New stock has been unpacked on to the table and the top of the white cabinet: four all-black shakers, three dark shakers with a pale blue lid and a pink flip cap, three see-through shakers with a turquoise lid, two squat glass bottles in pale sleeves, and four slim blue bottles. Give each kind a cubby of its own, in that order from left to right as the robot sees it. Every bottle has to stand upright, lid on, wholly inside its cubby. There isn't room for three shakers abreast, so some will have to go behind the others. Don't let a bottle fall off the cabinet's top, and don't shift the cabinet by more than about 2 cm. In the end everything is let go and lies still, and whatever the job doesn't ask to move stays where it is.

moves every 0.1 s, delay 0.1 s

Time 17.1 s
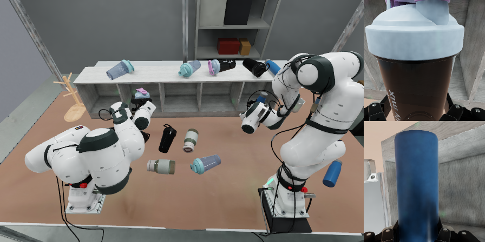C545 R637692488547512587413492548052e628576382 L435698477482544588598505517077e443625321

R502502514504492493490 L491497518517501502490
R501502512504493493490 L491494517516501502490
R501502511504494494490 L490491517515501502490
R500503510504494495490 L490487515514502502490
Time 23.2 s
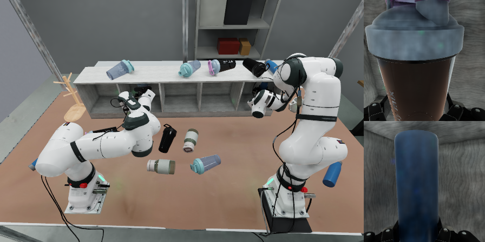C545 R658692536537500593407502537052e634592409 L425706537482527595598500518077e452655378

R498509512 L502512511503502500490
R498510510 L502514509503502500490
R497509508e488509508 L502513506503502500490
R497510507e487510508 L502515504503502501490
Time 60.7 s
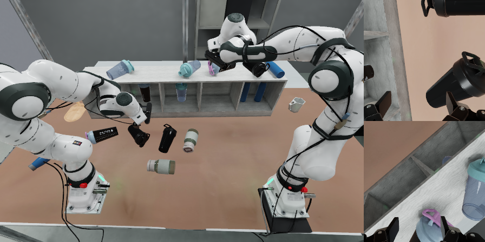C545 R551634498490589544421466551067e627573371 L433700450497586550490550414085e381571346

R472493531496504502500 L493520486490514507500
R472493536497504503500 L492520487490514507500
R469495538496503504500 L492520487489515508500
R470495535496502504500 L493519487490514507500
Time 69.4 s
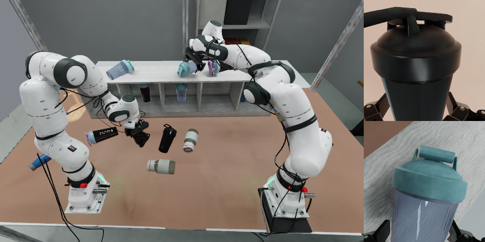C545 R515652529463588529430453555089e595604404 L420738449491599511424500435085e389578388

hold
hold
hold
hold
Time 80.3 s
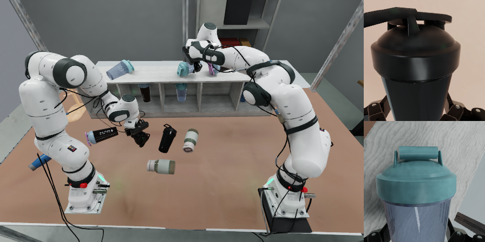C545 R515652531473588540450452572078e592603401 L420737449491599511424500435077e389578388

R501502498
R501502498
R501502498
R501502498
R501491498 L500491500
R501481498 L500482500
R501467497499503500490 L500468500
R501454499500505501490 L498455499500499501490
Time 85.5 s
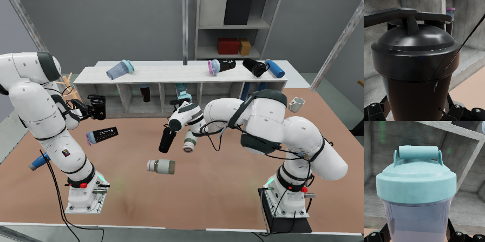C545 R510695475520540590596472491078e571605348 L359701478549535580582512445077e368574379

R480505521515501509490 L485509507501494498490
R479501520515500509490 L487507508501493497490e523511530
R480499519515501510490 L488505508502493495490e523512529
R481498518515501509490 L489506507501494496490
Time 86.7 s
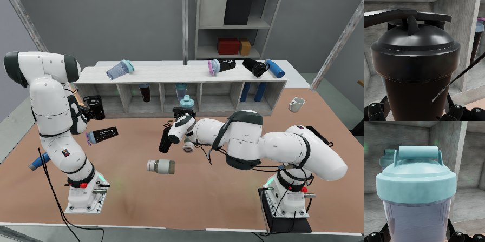C545 R511708483524521595597493477078e560627347 L353703480531525592594503467077e379578391

R483485509510499505490 L499504506
R482483507508499504490 L497504506
R483481506507499504490 L496503506
R483481505507499504490 L495501507
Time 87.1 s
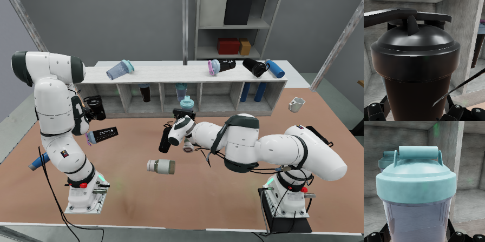C545 R511709484525517595597495476078e559631347 L354704480530524593595501469077e382579393

R484482505506499504490 L495501506
R487485504505499503490 L496502506
R491491502504499501490 L498502505
R496496500 L500502503
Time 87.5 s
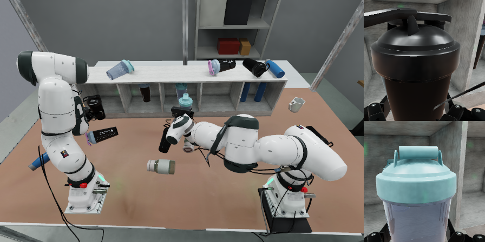C545 R507705486524514596597499476078e559632347 L353704481530524592595500469077e384580395

hold
hold
R501499498
R501499499
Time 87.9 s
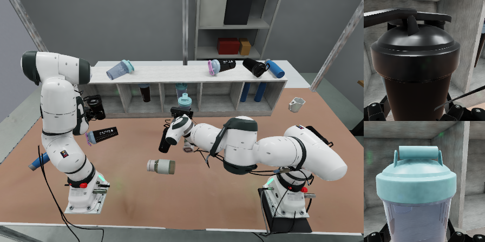C545 R506705486523512597597500477078e558634346 L353704482531525592595500468077e386581396

R502499500
R502500500
R502500500
R502501499
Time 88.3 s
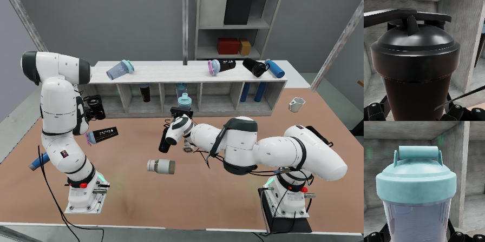C545 R506704486523511597597500477078e558634346 L353704482531525592595500468077e386581396

R502501499
R502501499
R504501508501500499490 L505498513501500499490
R506502517504500498490 L510497528502500498490
R506502519504500497490 L510497531
R505503527504499498490 L510500538e526515515
R502503532503498498490 L507504541e531519518
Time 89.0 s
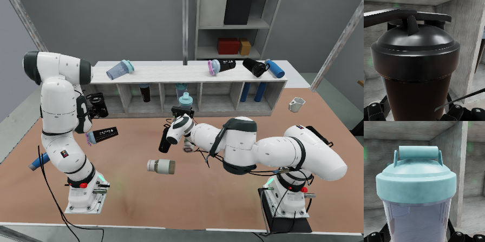C545 R509704489525510596597499475078e558635347 L357702488532521593595499468077e387582397

R499502536502497499490 L507508545497499501490
R497503540501497500490 L511511548496500502490
R496503541501496500490 L513512550496501503490
R495504541501496499490 L512511550497501503490
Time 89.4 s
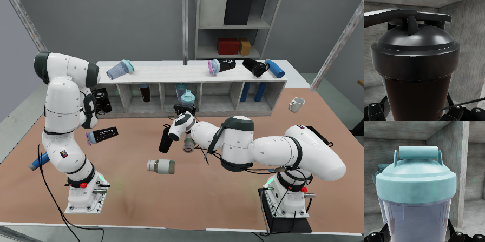C545 R513704497527508596596499473078e557638352 L361701500531519593595497469077e393586400

R495504540501496499490 L511511550497500503490
R495505540501495498490 L510511550497500502490
R494505539501495498490 L509511550497500502490
R494506535501495498490 L508511551497500502490
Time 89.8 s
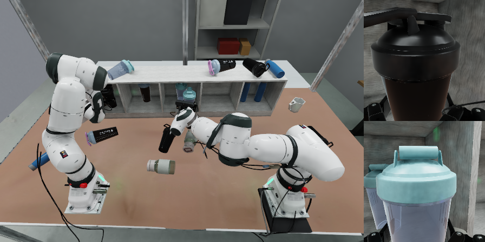C545 R515705507527509596596500473078e557640359 L366702514532520593595498468077e398590404

R493506531501495498490 L506511551497499502490
R492507526501495498490 L505511549498499502490e505521521
R491506520501495498490 L501511537498499502490e499516517
R491506516500495498490 L499512532498499502490
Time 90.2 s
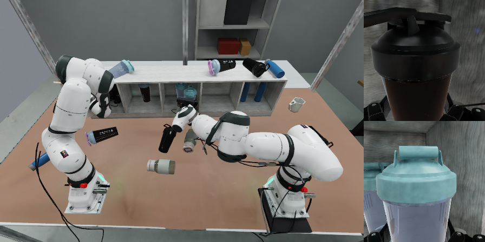C545 R517706514527508596596500473078e557643365 L372702528533521592594498467077e402595408

R491506514500496498490 L496511528498498502490
R491505513500496498490 L496510526498498502490
R492505512500496498490 L498511524498498502490e497512513
R492505511500496498490 L498512520498499502490e495510512
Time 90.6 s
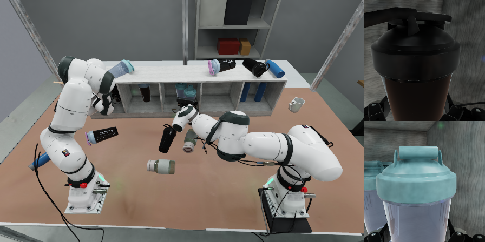C545 R516706516526508596596500474078e557644367 L373703535532521592594498467077e401598411

R493507510500496498490 L496513516
R493508510500496498490 L493512514499498502490
R493509510500496498490 L493512511499498503490
R492510509500496498490 L494515509498499503490
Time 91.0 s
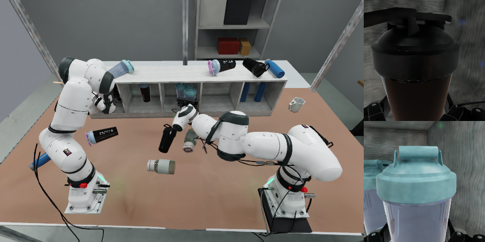C545 R516707517526508596596500474078e557645367 L374704538532521592595497467077e400599413

R492511508500496498490 L494517507498499503490e494508510
R492511508500496498490 L493516506498499503490e492507509
R493509508500497499490 L492513505499499503490
R493508508500497499490 L492509505499499504490
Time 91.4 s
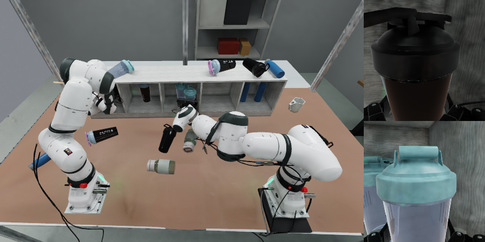C545 R516708518526507596597499474078e557646368 L375707539532521592595495468077e399601415

R493506507499497499490 L493507504500499505490
R494506507 L494507504500500505490
R494506507 L495507503499500505490
R494506507 L495507503499499504490
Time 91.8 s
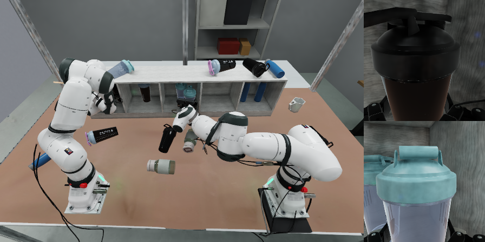C545 R516709518525507596597499475078e557647368 L374708540532521592595496468077e398601415

R495506506 L496505503
R496505504 L498503502
R497505502
R498505500
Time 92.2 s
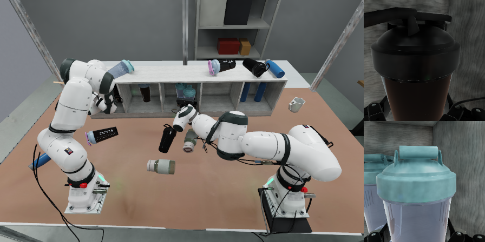C545 R515709520524507597597498476078e558647370 L373709540531523592595499468077e398602416

R499505498
R499505498
R500505498
R500505498
R500505498
R500505498
R500505498
R500505498
R500505498500500501514 L501499499500500500514
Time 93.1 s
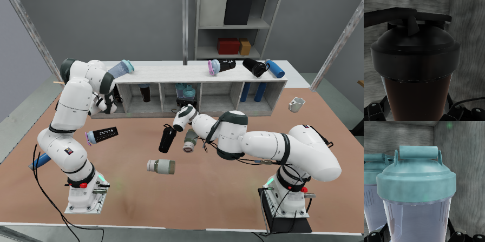C545 R515709520523507597597498477078e558647370 L373709541531523592595499469077e398602416

R500504498500500501512 L500499499500500500510
R500504498500500501512 L500499499500500500510
R500503498500500501509 L500499499500500500507
R502493502
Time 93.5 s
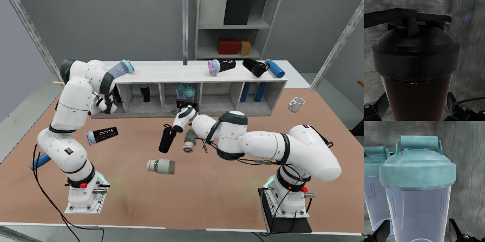C545 R514712519522509597597498478089e558648370 L373709541530523592595499469087e398602416

R502487504
R501485504
R502488503
R502492501
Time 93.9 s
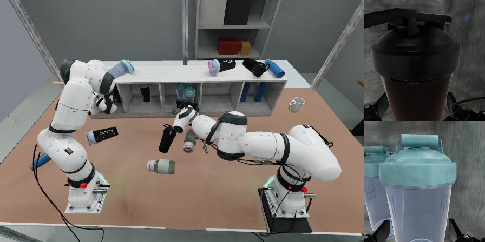C545 R514711520522508597597498478089e558648370 L373709541530523592595499469087e398602416

R502497499
R502499498
R499499488 L497499487
R497499479 L493499476
R495499469 L489498462
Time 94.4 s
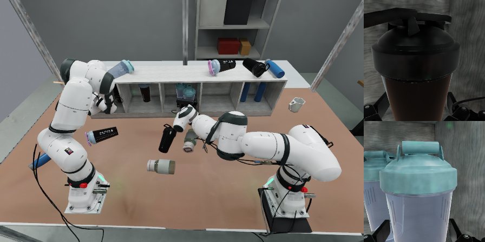C545 R514710520522507597598498478089e558648370 L372710540530523592595500469087e398602416

R497499462 L488494452
R501501464 L492491454
R504498464498502500500 L495489450501503498500
R506496464498503500500 L497487448501504498500
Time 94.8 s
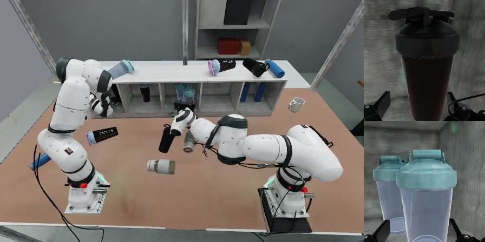C545 R509709511521505598598498479089e557647364 L366710531528524593596500472087e396598414

R506493463497503500500 L496487445501504498500
R507495470497503501500 L499488456500503498500
R508495470495503501500 L500487455500503498500
R508495471493503501500 L500486454501503498500
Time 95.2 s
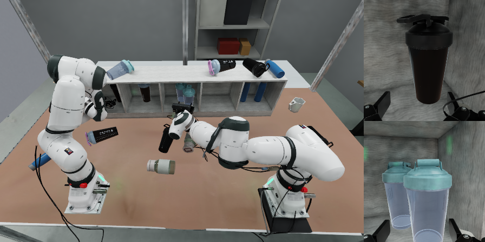C545 R507706503521505598598499479089e556644357 L362709518528524593596500471087e393593410

R508494469492503502500 L498485449501504498500
R509496474493503501500 L500486457501503498500
R510500474489503501500 L499486456501503497500e492482478
R511504475487503501500 L500485455502503497500e493482477
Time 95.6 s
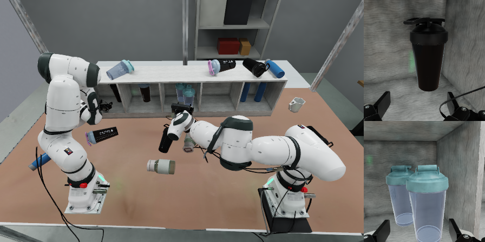C545 R506703497521508598598501479089e557638353 L358708507528525593596501471087e389588405

R511506474484503502500 L499486450501504498500
R509506479485502501500 L501488459501503498500
R509508473482502502500 L503488461498507501500e492482475
R509511467478502503500 L505487462495512505500e491480469
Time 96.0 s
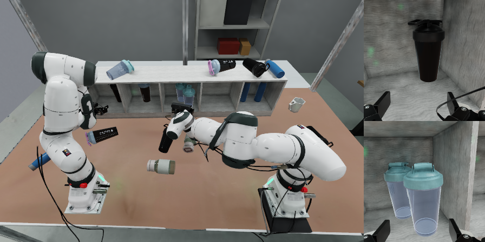C545 R506703492522517596597502477089e559630351 L355707495528526592596501470087e388585401

R510514460475501504500 L507489461491516508500
R510513455473501504500 L508492462488517510500
R511513452473501504500 L511495463486516510500
R512513450472500504500 L514496465485515510500e502481457
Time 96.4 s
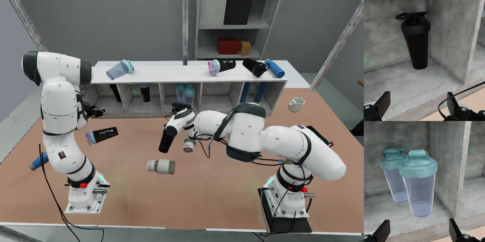C545 R507705484523535591597502475089e563619352 L353706484538540584590508456087e388580393

R511513449472500505500 L517499466484514509500e525491467
R511513449473500505500 L518503466482514510500
R511512449473499505500 L515506467480513512500
R510511449473499505500e537453520 L509506468479513515500
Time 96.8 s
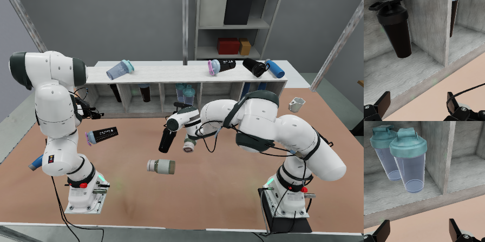C545 R509708471522555580596501473089e570606353 L358706474544555571581509442087e391576383

R509510450473499506500 L505506468478512517500
R509508450473498506500 L503505468477511519500
R509505450473498506500 L502505467477509520500
R509504450474498506500 L502504466477509521500
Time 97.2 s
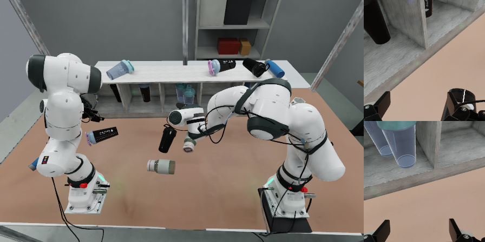C545 R511711458520573565596499472089e578596357 L361709466544573553571508430087e405580379

R508503450474498506500 L502504465478508521500
R507502452476497506500 L500503466480508521500
R506501464482497505500 L497501474485505516500
R506500468484497505500 L496500476487504515500
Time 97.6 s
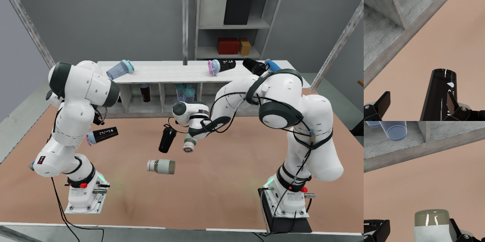C545 R513713445516587547596498472089e586589361 L364711457535588533561505421087e421587373

R505500471485497505500 L496501478487503514500
R503501472485497505500 L498502478488503513500
R502500476487497505500 L499501481489503511500
R501499480488497505500 L498501483490503511500
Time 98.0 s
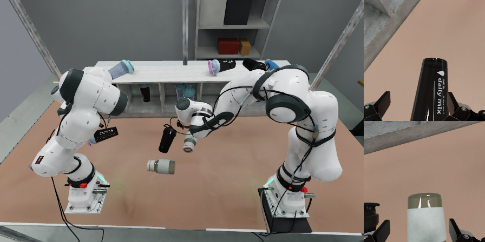C545 R515714438514592536596497472089e590586363 L364713452527594523556504417087e428592369

R501498483490497505500 L497501485490503510500e525523490
R501498484490497505500 L497501487491503510500e523523491
R501498484490496506500 L497501488491503510500
R500498484490496506500 L498500488491503510500
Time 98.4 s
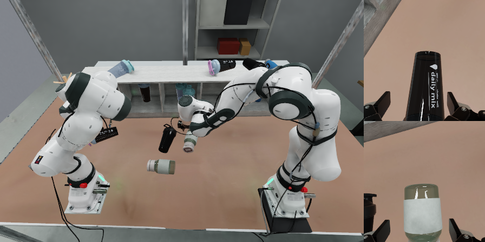C545 R516715434511595528596497473089e593584365 L365714448521597516551503414087e432595367

R500498486491497505500 L499498490491502509500
R500497489494497504500 L499496493493500507500
R499496492496497504500 L499495496495499505500
R498496493497498504500 L498494498496498504500
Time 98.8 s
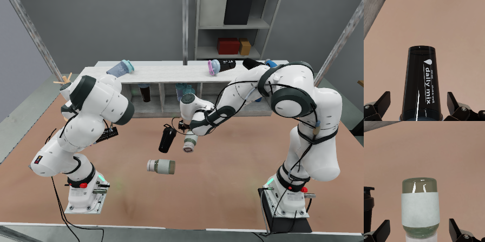C545 R516715432509597523597497474089e594583366 L365716446516598511547502412087e434597365

R498496493497498504500 L498494498496498503500
R498496494497498503500 L499494498496498503500
R498496494497498503500 L499494498496498503500
R499496496498498503500 L499494500497498503500
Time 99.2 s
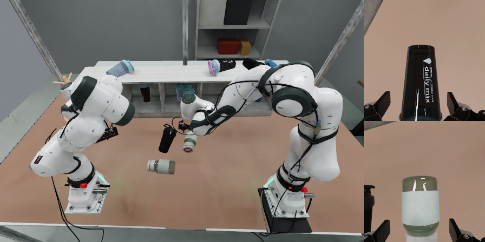C545 R516715431507597522597498475089e595583366 L365716445515598509547501412087e435598365

R500497497 L499495500498498502500
R501498498 L499497500
hold
hold
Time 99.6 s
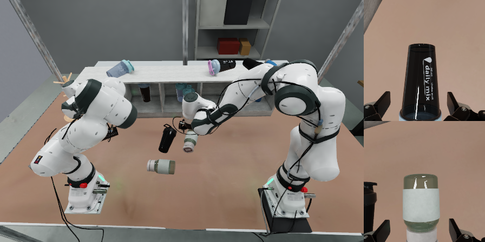C545 R516714430505598520597500476089e597582366 L364714445512599507549500413087e437600365

R499502501
R498502501
R499502501
R499502501
R499502502
R499502502
R499502502
R499516505 L504515501
R499531508 L507529503
R499531508 L506530504
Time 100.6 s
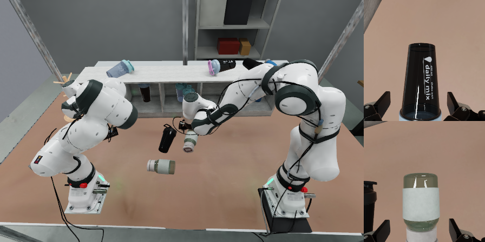C545 R516715430504598520597501476089e596582366 L364715445512599506549500413087e438601365

R500537509 L505536507
R499535509 L504535510504500498500
R498532508 L505534512505501498500
R497522507 L504525512504501498500
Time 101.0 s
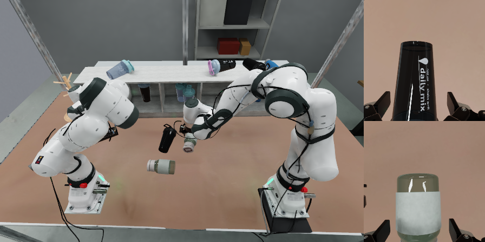C545 R517725432504598520597500476089e591586368 L366724444511599504550498413087e438602369

R496518507 L503521511504501498500
R494514507 L503518512504501498500
R494514506 L503518511505501498500
R496514506 L502517509504501498500
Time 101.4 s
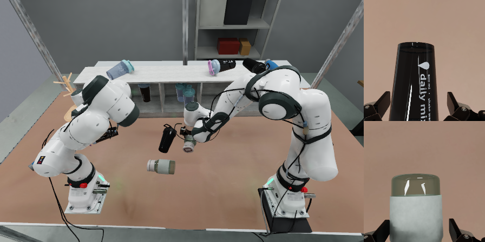C545 R517731433504598520597501476089e587589369 L367730445511599504550498413087e438603373

R497515506 L501516508504501498500
R497515506 L501514508504501498500
R498515505 L502515506504502498500
R498514505 L503516504504502498500
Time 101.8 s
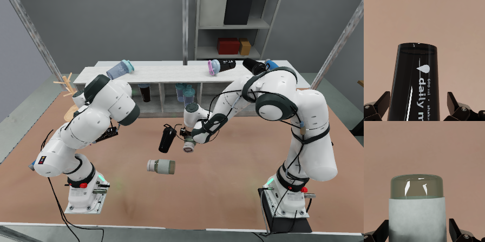C545 R517734434504598520597501476089e585591370 L367733447511599505550499413087e438604376

R498512505 L504515503503502498500
R498509504 L503513501503501498500
R498506503 L502510501503501498500
R497504503 L500508502503501498500
